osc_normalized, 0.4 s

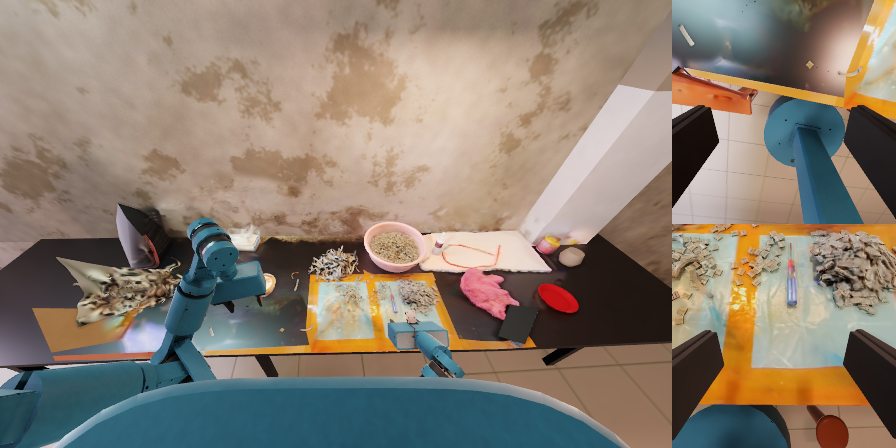R 412 -222 115, 65 2 -76, 3 -100 1, 72. L 403 259 255, 5 0 -100, 23 -97 1, 72. Base. Camera 58 2 857, 76 0 -65, 0 -100 0

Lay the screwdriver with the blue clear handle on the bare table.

[0.000, 0.000, 0.000, 0.000, 0.000, 0.000, -1.00, 0.000, 0.000, 0.000, 0.000, 0.000, 0.000, -1.00, 0.128, -0.009, 0.000]
